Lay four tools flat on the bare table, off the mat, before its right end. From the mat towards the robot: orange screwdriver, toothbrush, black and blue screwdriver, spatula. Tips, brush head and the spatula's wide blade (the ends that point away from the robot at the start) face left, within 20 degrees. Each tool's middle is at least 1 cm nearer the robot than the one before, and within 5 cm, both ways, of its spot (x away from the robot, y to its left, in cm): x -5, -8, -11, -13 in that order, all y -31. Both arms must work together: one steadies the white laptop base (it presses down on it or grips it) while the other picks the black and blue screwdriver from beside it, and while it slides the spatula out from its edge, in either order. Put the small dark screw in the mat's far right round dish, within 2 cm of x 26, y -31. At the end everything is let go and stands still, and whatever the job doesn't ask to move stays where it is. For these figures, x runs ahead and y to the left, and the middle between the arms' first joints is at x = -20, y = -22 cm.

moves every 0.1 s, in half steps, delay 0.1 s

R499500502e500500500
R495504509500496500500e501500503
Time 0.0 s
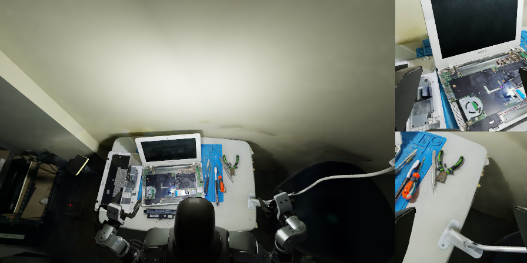C565 R571742290472558577594499535082e568739226 L429746291535528589593497464082e445754227

R488508516500492500500e503500507
R480512525503488499500e505502512
R472514535503484499500e507502516
R463516543504482500500e508502518
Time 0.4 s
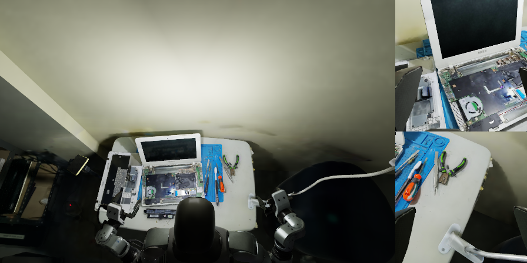C565 R568744294468557576592499539082e569740228 L429746291535528589593497464082e445754227

R453518549504478500500e510500522
R442520551505476503500e509500524
R435522554507476504500e510500527
R427522552509478508500e507502527
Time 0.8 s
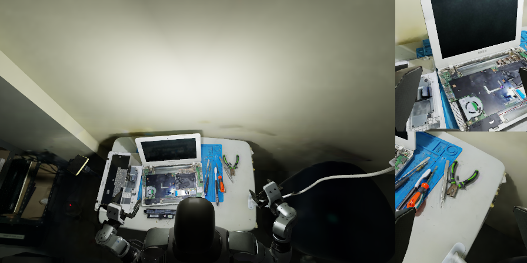C565 R559747303459554573586498550082e570740232 L429746291535528589593497464082e445754227

R419522550510480511500e506500529
R413520548508482514500e509498531
R411520545505484515500e509496536
R412522538503488518500e507496535
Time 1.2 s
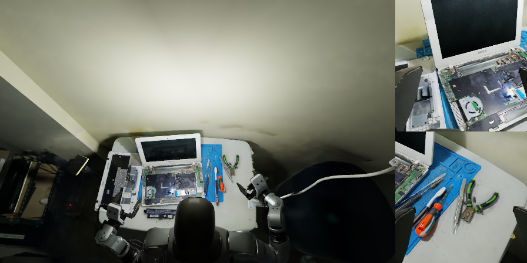C565 R546752312448548571581501559082e571740237 L429746291535528589593497464082e445754227

R414526531499492521500e507496532
R420530525495498520500e507496532
R426534519490504520500e505494531
R436540513487510518500e505494531
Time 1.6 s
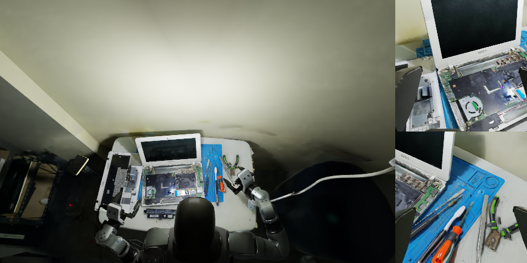C565 R532758317442544569580511559082e573739243 L429746291535528589593497464082e445754227

R448546506484514516500e504494528
R461552503479518511500e504492525
R473556498477522507500e504492525
R485562491473524503500e505492524
